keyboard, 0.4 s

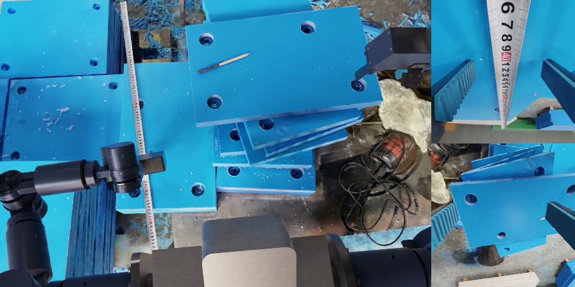R 313 684 359, -17 97 15, -98 -15 -9, 79. L -247 1156 327, -9 87 48, -98 0 -19, 59. Camera 1269, -1 95 30, 100 1 0

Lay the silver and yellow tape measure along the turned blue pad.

L> f3
